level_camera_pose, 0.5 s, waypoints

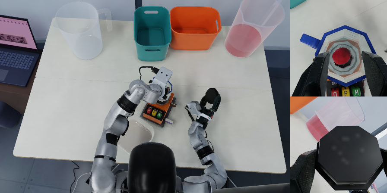R 304 873 391, 43 -19 88, 41 -82 -39, 71. L 83 792 396, 33 77 54, 85 0 -52, 38. Camera 990, 1 91 41, 100 -1 0
R576718348543481588541418461071 L521698349533577554585500448038

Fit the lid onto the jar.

R565710349525455586501412453053 L522679345554561557576492436037
